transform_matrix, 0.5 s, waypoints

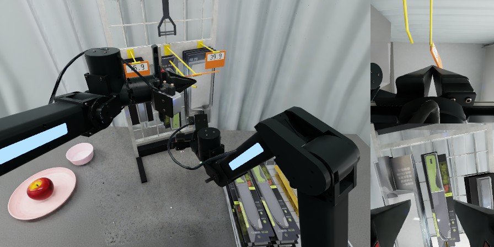R 481 -36 259, 94 28 -20, -25 96 16, 67. L 358 -32 517, 31 -95 -2, 2 -1 100, 0. Camera -57 3 709, 80 -4 -60, -6 -100 -1
right matrix: -0.236 -0.247 0.940 0.481 0.101 0.956 0.276 -0.036 -0.966 0.161 -0.201 0.259; gripper: 0.067
left matrix: 0.951 0.023 0.307 0.358 0.307 -0.012 -0.952 -0.032 -0.018 1.000 -0.019 0.517; gripper: 0.000

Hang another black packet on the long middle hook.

right matrix: -0.432 0.422 0.797 0.451 0.781 0.618 0.096 -0.123 -0.452 0.664 -0.596 0.222
left matrix: 0.951 0.023 0.308 0.359 0.308 -0.012 -0.951 -0.032 -0.018 1.000 -0.019 0.516
